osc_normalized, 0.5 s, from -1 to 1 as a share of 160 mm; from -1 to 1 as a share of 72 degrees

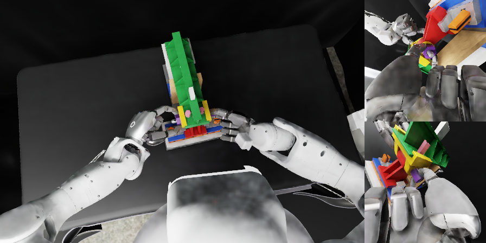R 422 -74 164, 44 90 -2, 5 0 100, 21, tips -42 -81 194, -40 -112 195, -23 -78 94, -2 -80 88, 17 -86 79. L 414 37 161, 8 -87 -49, 100 9 0, 30, tips -52 77 190, -52 119 192, -27 82 91, -7 83 86, 12 89 76. Camera 188 52 1101, 23 -3 -97, -13 -99 0

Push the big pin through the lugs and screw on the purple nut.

[0.000, 0.000, 0.000, 0.000, 0.000, 0.000, 0.73, 0.000, 0.000, 0.000, 0.000, 0.000, 0.000, 0.000, 0.000, 0.000, 0.000, 0.000, 0.000, 0.000, 0.000, 0.000, 0.003, -0.003, -0.002, 0.026, -0.273, 0.004, 0.52, 0.000, 0.000, 0.000, 0.000, 0.000, 0.000, 0.000, 0.000, 0.000, 0.000, 0.000, 0.000, 0.000, 0.000, 0.000]
